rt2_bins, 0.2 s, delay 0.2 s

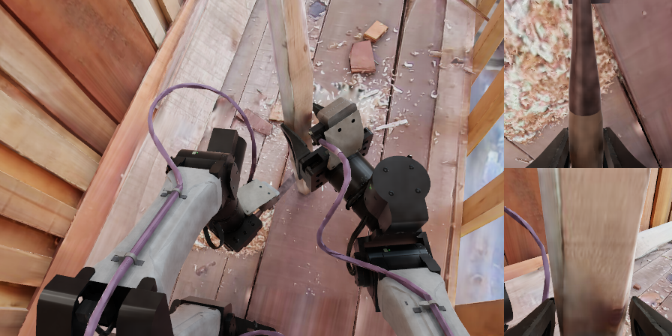R 322 59 266, 66 75 -2, 75 -66 1, 50. L 172 150 68, -10 -7 -99, -45 -88 11, 20. Camera 55 1 723, 36 22 -91, 27 -96 -13

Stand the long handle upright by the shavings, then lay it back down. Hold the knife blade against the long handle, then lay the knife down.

0 133 122 140 117 141 116 233 134 129 128 130 126 129 255
